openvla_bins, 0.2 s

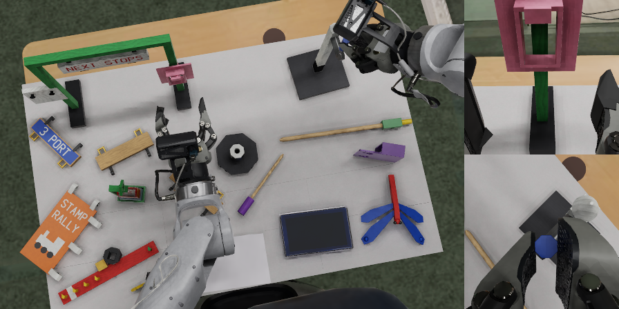R 191 -188 971, -61 -23 76, 49 -86 14, 12. L -94 -89 1071, -19 -97 17, 98 -18 4, 66. Camera 1186, 0 -17 -99

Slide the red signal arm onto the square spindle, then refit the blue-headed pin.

127 126 120 128 128 128 0 128 128 128 128 128 128 140
